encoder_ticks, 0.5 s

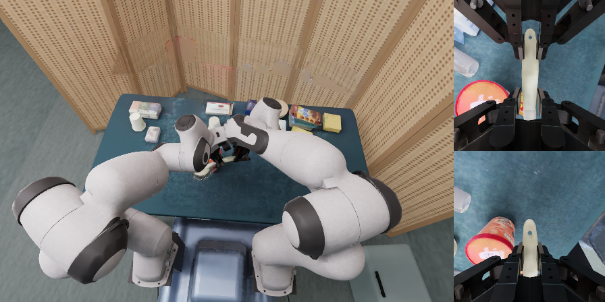R joints 20 -17 -1 -152 26 131 25, 353 -64 205, -12 32 -94, -93 -36 0, 16. L joints -18 -25 -19 -161 -38 149 19, 330 0 211, 12 -32 -94, -93 -37 0, 22. Camera -160 -39 1131, 50 1 -86, 6 -100 2
2273,1849,2040,313,2349,3539,2331,16,1844,1759,1835,211,1612,3744,2263,22

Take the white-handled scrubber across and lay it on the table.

2273,1848,2040,313,2349,3539,2331,0,1878,1670,1857,205,1659,3649,2249,62
